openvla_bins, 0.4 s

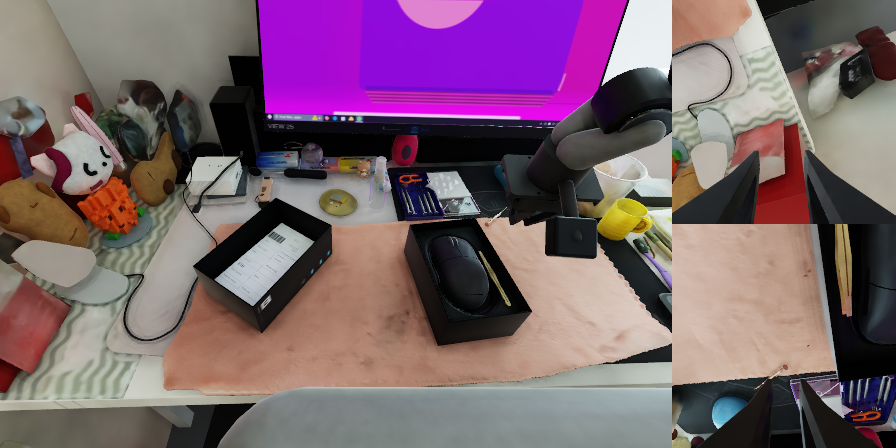R 264 -9 474, 5 54 84, -99 -7 11, 17. L -311 62 247, 0 69 72, -34 68 -65, 28. Base. Camera 444, 0 -69 -72

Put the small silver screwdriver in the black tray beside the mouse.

153 86 168 105 152 167 64 128 128 128 128 128 128 83 128 128 128
